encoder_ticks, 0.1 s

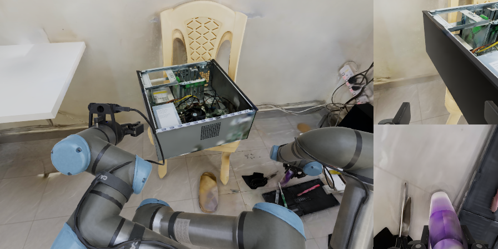R joints -106 -136 -102 -32 91 34, 551 -519 113, -1 -1 -100, -76 -65 1, 38. L joints -14 -31 -128 -92 36 66, 377 293 669, 84 -2 -54, -1 -100 2, 88. Camera -91 49 1167, 69 5 -72, 7 -100 0
844,497,885,1679,3087,2435,38,1894,1691,597,999,2456,2804,88

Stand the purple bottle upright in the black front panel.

844,500,885,1678,3087,2435,0,1894,1691,597,999,2456,2804,88
